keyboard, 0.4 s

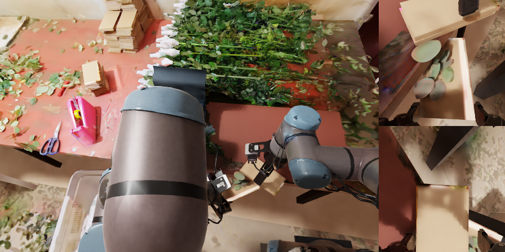R 182 763 201, -17 97 -19, -64 -26 -72, 87. L 44 822 151, 42 89 16, 36 0 -93, 78. Camera 781, -10 87 48, 99 11 0

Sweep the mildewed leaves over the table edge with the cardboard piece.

R> a1 s2 L> a3 w1 x40
